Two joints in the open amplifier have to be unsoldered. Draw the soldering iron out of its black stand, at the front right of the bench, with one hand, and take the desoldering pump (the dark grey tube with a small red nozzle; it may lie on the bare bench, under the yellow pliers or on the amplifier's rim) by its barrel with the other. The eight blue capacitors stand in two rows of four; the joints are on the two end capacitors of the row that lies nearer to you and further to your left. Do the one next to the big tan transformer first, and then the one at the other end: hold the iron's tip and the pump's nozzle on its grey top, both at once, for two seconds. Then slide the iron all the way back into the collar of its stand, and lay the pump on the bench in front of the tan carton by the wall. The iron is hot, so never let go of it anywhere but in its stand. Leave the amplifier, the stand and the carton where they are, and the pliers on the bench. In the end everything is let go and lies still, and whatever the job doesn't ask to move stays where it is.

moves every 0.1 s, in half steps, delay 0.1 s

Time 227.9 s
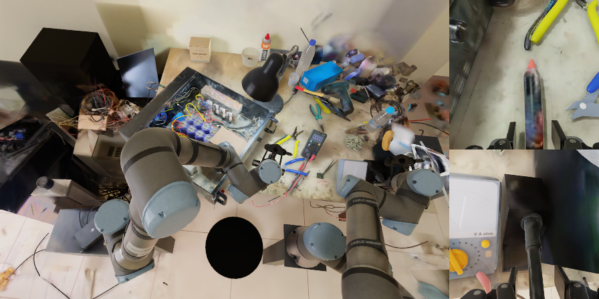C562 R670724327532591527595470488042 L558750360517587545594500465040

R507526504498498501460 L504514507500500500460
R502516501 L502504501
R502510499500500500472 L501500498500500500471
R499506498500500500485 L501498498500500500478
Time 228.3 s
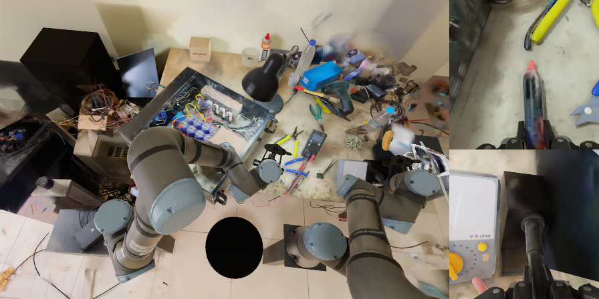C562 R671727328532591527595470489016 L559751361517587545594500465022

R498498492496500501485 L497482490500500500478
R494492487494500502485 L494466481501500502478
R492484480492500502490 L488438468
R491476476492500502490 L482414455
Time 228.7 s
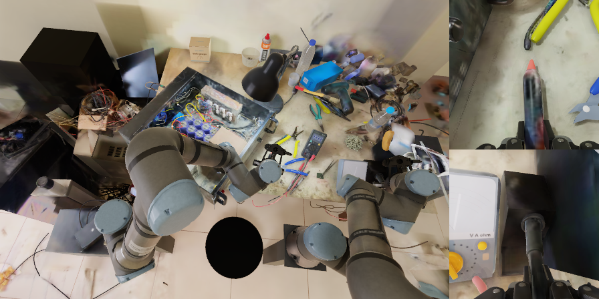C562 R670727327531591526595470489016 L558749359517588545594500465022

R489468470 L478386442
R488464466 L475366430
R482458455 L471352423
R480450446 L470346419
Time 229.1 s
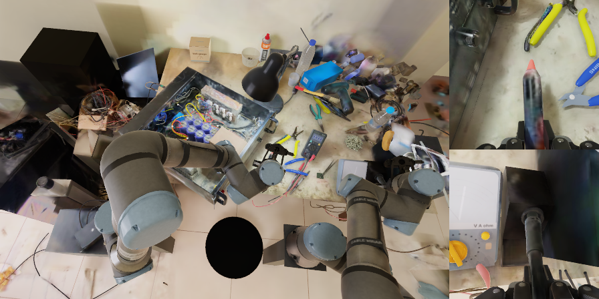C562 R669723323531592524595471490016 L556735352517588545594500465022

R476442434 L470350421
R472436427 L471354425
R472438429 L477376436
R474444435 L480396448
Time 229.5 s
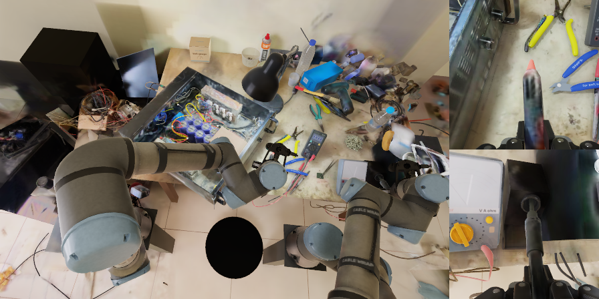C562 R666716316531592523595471490016 L552717343517588545594501465022

R481460451 L487430464
R488474468 L491456478
R493486483 L497474489
R498492492 L498486494
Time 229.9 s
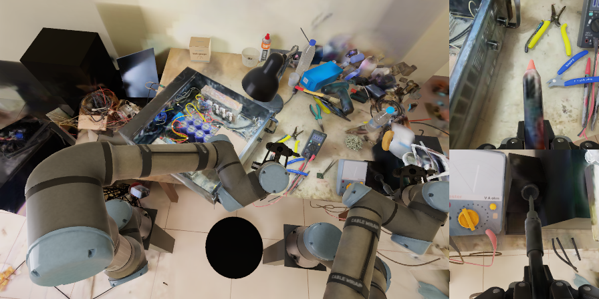C562 R664711310531592523595471490016 L550709339517588545594501465022

R499496496 L501492498
L502496499
L502496499
hold
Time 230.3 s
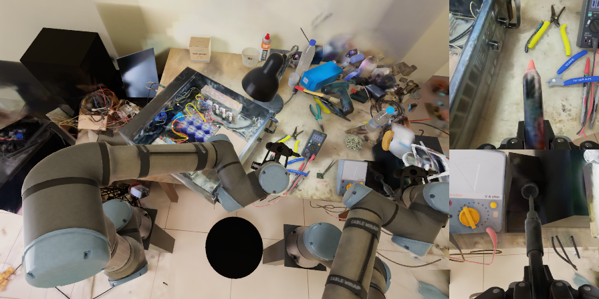C562 R664710310531592523595471490016 L550709339517588545594501465022

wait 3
R486486510501502502490 L484494515495488491490
R470470519 L467490529491478484490
R442444536500506506490 L435486555483456470490
R419420549500508508490 L408482578477438459490
R387404563498510509490 L390480593471424450490
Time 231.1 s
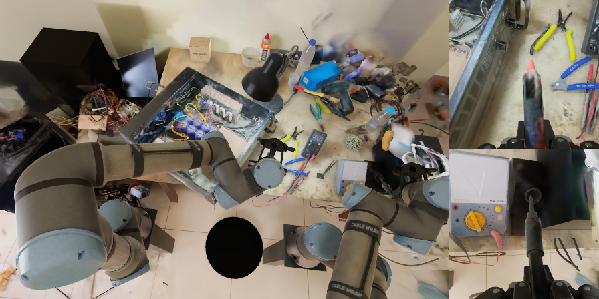C562 R659706313530593523595473488015 L546707343519588543597491476022

R364394570499510511490 L381478605465414446490
R342400570499512511490 L382480606460408443490
R325406569499512511490 L384482606456404442490
R312424563499512511490 L391486604451404442490
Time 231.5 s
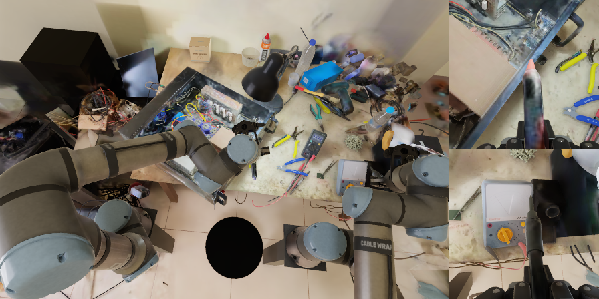C562 R642694322526594521596477484015 L532704356524589538594468515022

R303440559498510509490 L397490602449404442490
R297458553500510508490 L402494598446404445490
R293470547500510506490 L406494597444404446490
R288478545500510506490 L408496597441404449490
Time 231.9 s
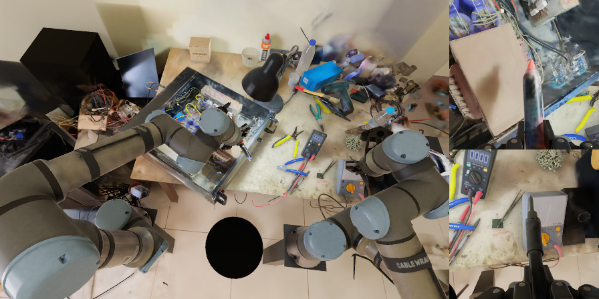C562 R615687330522596520596482479015 L518703369533590529565456562022

R285482543500510506490 L410496596437404450490
R284486544498510509490 L410496596436404452490
R281488543498510509490 L410494596432406456490
R282490545498510509490 L414494597431406458490
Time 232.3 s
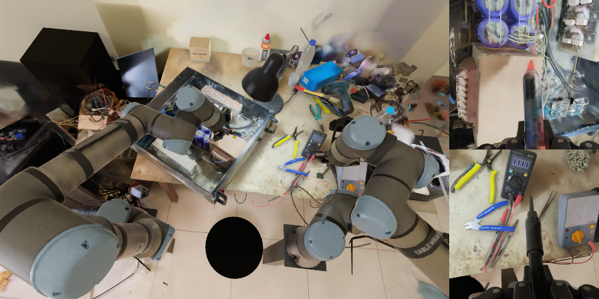C562 R592685335520596518596485476015 L508702380540589521531465588022

R280490545498510509490 L416494594430406461490
R280490545498510509490 L422500588426408462490
R278490546498510509490 L430504579425410464490
R278490546498510509490 L443510567421412467490
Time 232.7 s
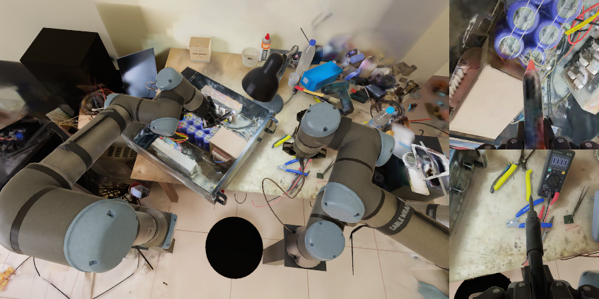C562 R563683341517597517595489471015 L498702392550586511485496599022

R278492546498510509490 L455516557422416469490
R278492546498510509490 L468522545421420474490
R278492546498510509490 L477526534422424475490
R278492548497510509490 L487526525432436481490
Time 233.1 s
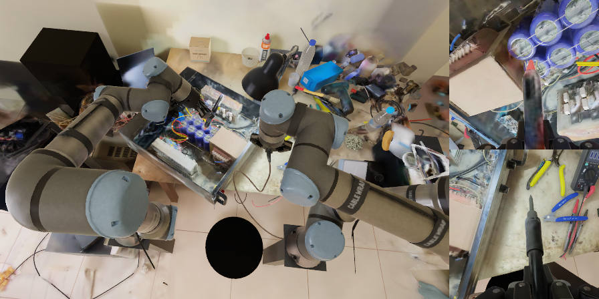C562 R540682346514598516594492468015 L494704397557582503458526587022

R280492547497510509490 L491524517441446484490
R280492547497510509490 L495518512459462489490
R280492547498510509490 L498512507473476493490
R282502547498510509490 L499506504484488496490
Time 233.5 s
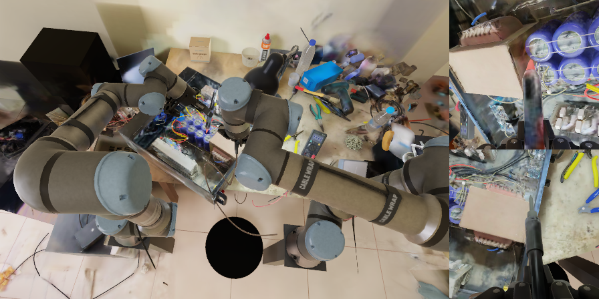C562 R513680352511598514593495464015 L493706399562579497444547568022

R284512544498510509490 L499504502491494498490
R307540539497512509490
R330564532497512509490
R371576522496510507490
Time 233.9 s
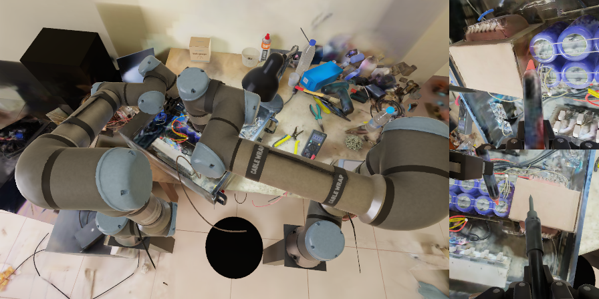C562 R487683358507599512591498459015 L492706399562578496442550565022

R402578515498508507490
R438560508497506505490
R463540503
R482526501
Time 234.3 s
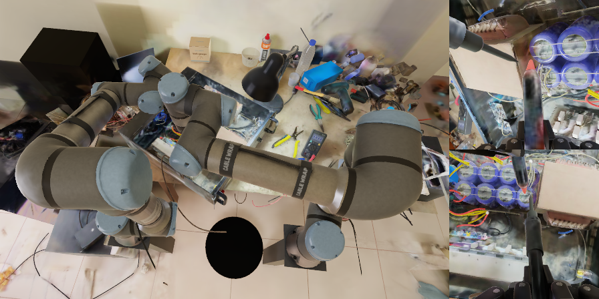C562 R478690359505599511590500457015 L492706399562578495442550565022

R491516498
R496510499
R498508499
R500506500
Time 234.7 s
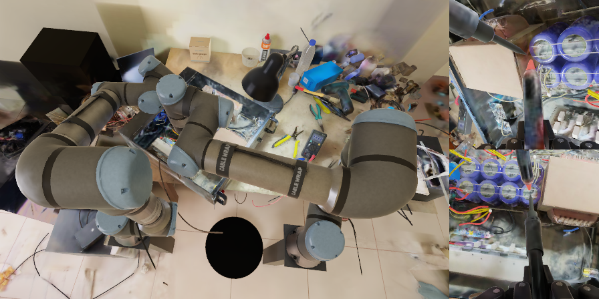C562 R477692359505599511590501456016 L492706399562578495442550565022

R500506500
R500506500
R500506500
R500506500
R500504500
R500504500
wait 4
R502518499 L504518505
R504534501 L507534510
R505548503 L509550510
